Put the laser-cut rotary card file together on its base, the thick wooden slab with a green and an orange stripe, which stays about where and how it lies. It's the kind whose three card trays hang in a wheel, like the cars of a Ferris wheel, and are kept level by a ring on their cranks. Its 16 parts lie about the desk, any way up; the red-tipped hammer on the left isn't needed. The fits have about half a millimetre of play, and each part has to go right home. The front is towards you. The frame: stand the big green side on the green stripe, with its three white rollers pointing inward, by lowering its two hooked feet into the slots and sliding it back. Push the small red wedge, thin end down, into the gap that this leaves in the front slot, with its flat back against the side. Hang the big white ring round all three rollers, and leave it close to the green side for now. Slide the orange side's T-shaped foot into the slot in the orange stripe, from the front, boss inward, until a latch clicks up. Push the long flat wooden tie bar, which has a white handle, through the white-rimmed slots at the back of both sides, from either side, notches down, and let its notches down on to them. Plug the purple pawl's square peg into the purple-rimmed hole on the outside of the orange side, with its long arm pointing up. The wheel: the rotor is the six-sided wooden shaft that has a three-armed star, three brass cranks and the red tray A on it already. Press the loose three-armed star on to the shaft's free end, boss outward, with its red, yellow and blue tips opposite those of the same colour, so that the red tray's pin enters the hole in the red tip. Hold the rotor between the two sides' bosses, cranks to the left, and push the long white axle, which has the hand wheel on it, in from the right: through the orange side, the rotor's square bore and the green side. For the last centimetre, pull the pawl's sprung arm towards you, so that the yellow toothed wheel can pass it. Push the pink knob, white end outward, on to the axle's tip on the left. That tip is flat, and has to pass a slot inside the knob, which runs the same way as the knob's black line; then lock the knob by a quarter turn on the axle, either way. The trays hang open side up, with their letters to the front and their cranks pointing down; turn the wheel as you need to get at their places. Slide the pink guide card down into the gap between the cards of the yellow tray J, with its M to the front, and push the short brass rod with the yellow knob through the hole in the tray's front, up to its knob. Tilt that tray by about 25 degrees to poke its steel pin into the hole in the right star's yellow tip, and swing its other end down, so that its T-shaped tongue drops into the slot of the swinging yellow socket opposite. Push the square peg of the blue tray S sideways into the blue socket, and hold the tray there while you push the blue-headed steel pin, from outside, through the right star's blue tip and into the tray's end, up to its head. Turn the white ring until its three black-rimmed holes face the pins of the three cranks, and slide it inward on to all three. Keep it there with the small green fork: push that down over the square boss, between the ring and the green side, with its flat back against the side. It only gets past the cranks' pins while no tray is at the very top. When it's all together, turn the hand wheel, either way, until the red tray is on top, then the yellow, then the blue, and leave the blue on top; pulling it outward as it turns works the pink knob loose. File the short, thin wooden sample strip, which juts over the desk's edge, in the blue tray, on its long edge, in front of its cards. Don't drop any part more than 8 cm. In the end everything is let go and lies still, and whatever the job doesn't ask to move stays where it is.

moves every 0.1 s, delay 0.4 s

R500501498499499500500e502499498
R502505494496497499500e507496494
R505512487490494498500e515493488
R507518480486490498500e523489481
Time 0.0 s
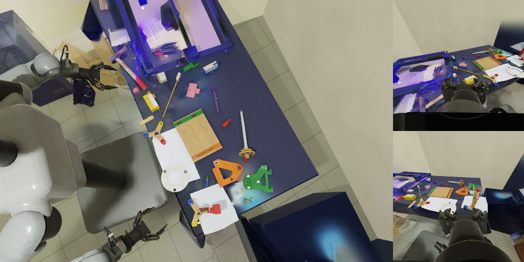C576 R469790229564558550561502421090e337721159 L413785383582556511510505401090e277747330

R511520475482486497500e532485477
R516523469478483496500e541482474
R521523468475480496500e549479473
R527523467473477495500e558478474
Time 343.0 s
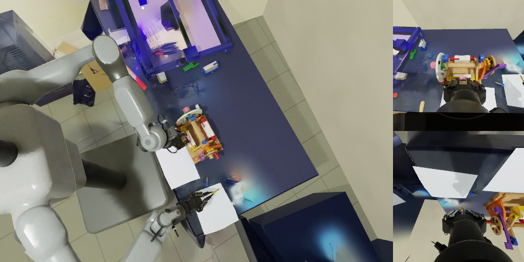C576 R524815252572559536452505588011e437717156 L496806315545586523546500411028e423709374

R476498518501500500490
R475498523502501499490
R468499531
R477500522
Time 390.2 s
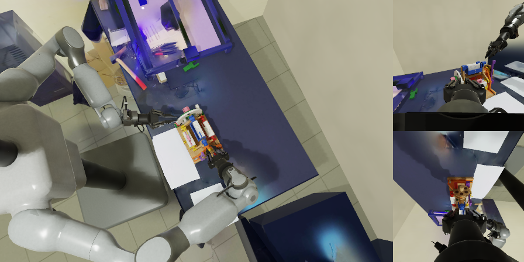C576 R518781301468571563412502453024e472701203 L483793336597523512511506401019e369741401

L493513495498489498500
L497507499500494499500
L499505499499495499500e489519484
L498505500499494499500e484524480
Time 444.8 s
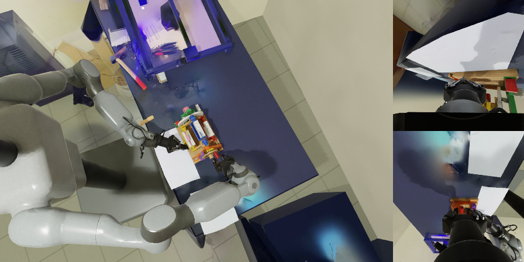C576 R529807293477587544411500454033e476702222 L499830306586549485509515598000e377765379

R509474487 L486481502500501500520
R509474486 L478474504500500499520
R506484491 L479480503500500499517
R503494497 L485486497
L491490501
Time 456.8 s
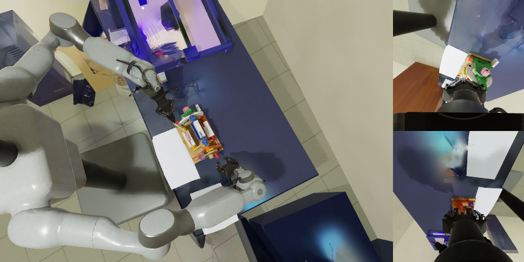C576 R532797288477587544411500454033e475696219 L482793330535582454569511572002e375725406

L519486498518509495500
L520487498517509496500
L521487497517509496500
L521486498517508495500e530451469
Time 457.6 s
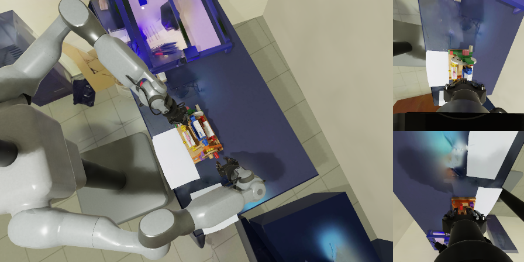C576 R532797288477587544411500454033e475696219 L498783325539591488583470546002e404690395

L499502502
L499502501
hold
hold
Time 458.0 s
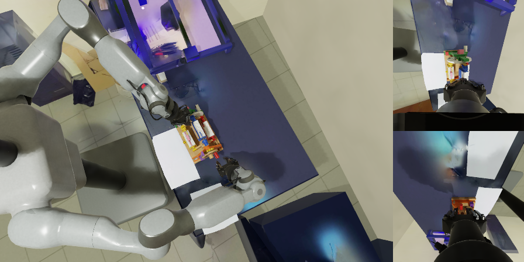C576 R532797288477587544411500454033e475696219 L500781325541591493584466542002e407683391

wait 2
L501501501506498503500
L503502503512496506500
L507500502510498503500
L508502507504499500500e509477477
L503508506e505484484
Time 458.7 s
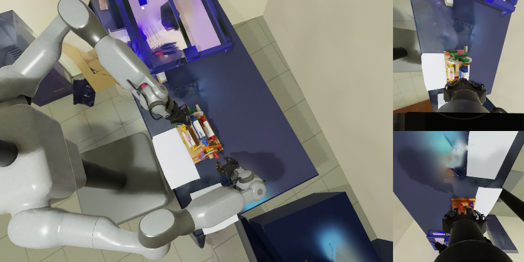C576 R532797288477587544411500454033e475696219 L499782325540592494584466543002e408681389

L503505504
L503503502
L503502498499501499500e502490490
L502503498496502498500e499489494
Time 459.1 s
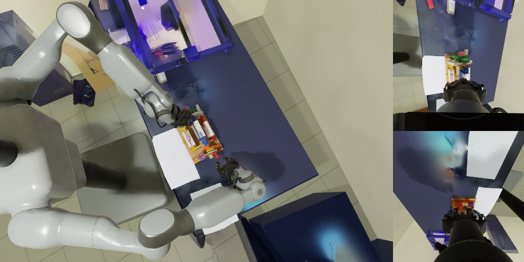C576 R532797288477587544411500454033e475696219 L501784325536593503584467542002e415669377

L501503503495502497500
L500505504495502497500
L499507502495502497500
L498507500496501499500
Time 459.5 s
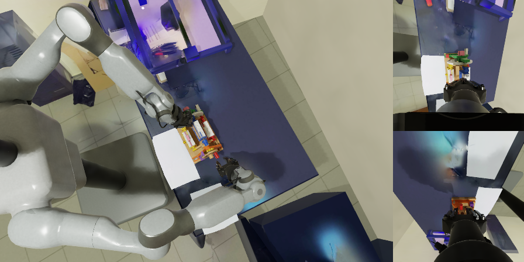C576 R532797288477587544411500454033e475696219 L502786325537593500584466542002e415667375

L498507501e501499498
L500505500e503497495
L501504501
L501504501
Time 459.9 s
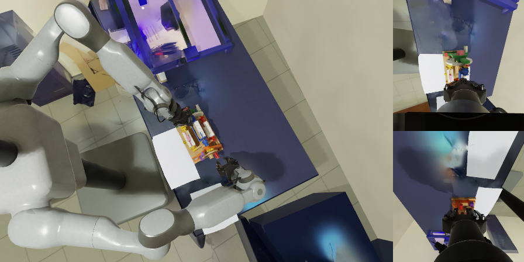C576 R532797288477587544411500454033e475696219 L502788326541591493584466542002e414667377

L500505500
L500503500
hold
hold
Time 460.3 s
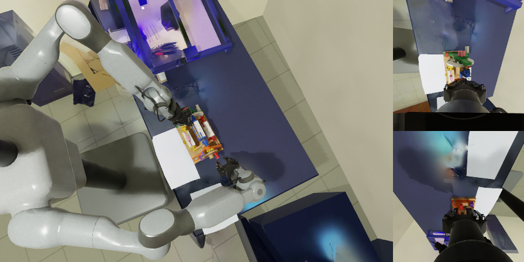C576 R532797288477587544411500454033e475696219 L501790326541591492584466542002e414668377

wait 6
L499500500
L499500500500500500514
L499500500500500500507
hold
hold
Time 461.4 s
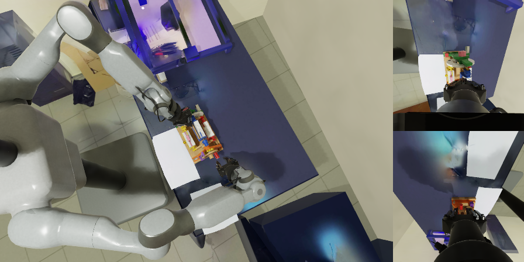C576 R532797288477587544411500454033e475696219 L501791326541591492584466542002e414668377

hold
hold
hold
L492481502
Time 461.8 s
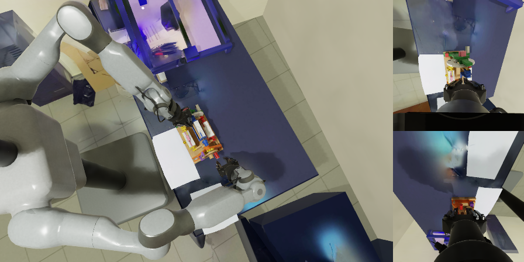C576 R532797288477587544411500454033e475696219 L501791326540591492584466542006e413667378

L484463504
L482452503500500499535
L480454500500501500535
L487473499499501500525
L496490498499501500507e494489496
L498501498e501495494
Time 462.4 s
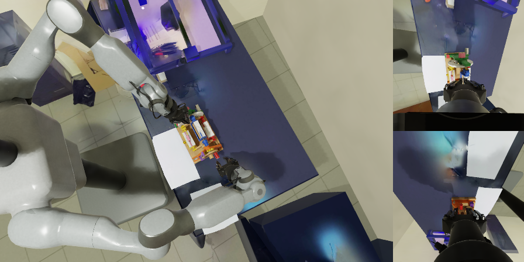C576 R532797288477587544411500454033e475696219 L497782328541591493584466543011e409662379

hold
hold
hold
hold
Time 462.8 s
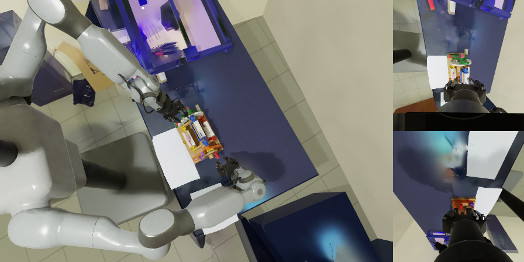C576 R532797288477587544411500454033e475696219 L493773328540591492584466542040e402655381

hold
hold
hold
hold
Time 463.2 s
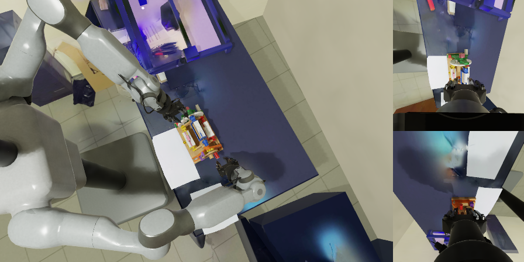C576 R532797288477587544411500454033e475696219 L493773328540591492584467542040e402654380

hold
hold
hold
hold
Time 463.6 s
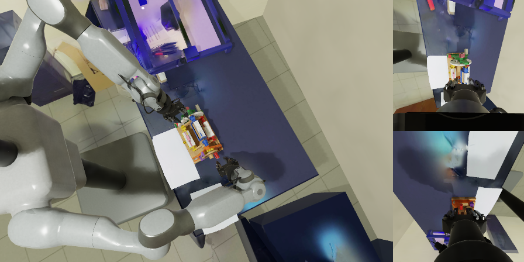C576 R532797288477587544411500454033e475696219 L493773328540591492584467542040e403654380

hold
hold
hold
hold
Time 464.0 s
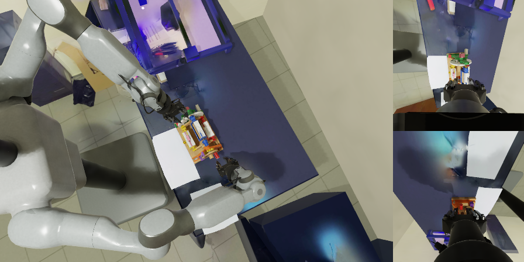C576 R532797288477587544411500454033e475696219 L493773328540591492585467542040e403654380

done
